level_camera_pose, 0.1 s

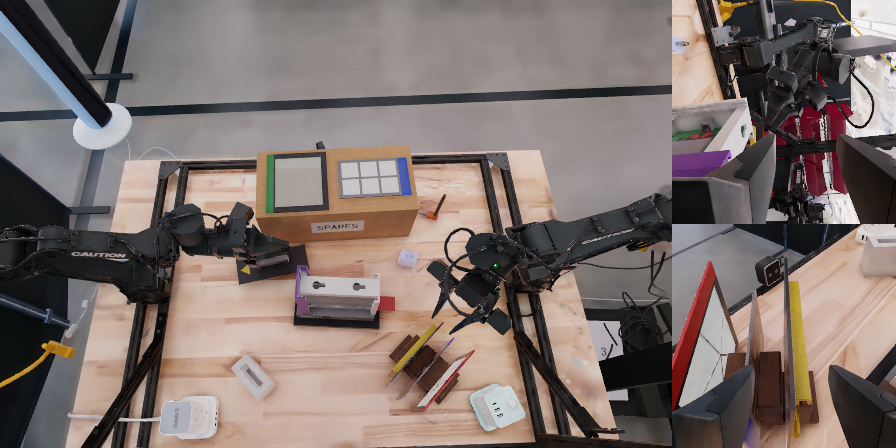R 216 855 171, -59 54 -61, -70 4 71, 40. L -111 786 306, 100 3 -6, 2 -99 -12, 33. Camera 1034, 0 91 41, 100 1 0
R554714293441554439430504571040 L472696327600503494502401488033

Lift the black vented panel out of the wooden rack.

L472696327600502496501400494032
